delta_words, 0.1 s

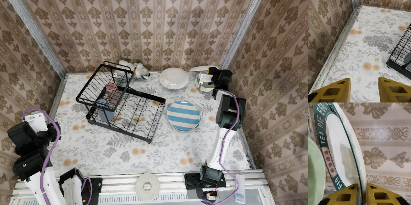R 367 772 778, -15 17 97, 0 -98 17, 6. L -433 654 316, -28 55 79, 94 0 34, 30. Camera 924, 1 83 56, 100 -1 0

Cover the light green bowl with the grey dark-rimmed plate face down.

R right 4 up 41 near 8 tipaway 6 cw 1 tipright 1 close 6 L right 0 close 1
